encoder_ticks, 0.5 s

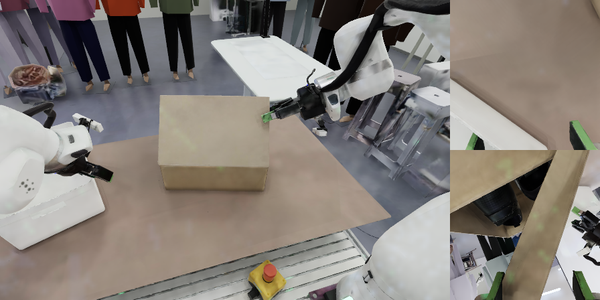R joints 11 -17 -22 -145 67 112 83, 457 -283 225, 20 88 -43, -84 38 38, 71. L joints -20 -16 -1 -158 -1 172 15, 465 227 103, 41 -19 -89, -52 -85 -6, 83. Camera -83 2 617, 72 -22 -66, -28 -96 1
2178,1857,1793,395,2811,3322,2987,71,1822,1870,2041,252,2041,4004,2213,83

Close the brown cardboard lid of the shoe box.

2188,1992,1785,454,2898,3331,3085,71,1822,1870,2041,252,2041,4004,2213,83
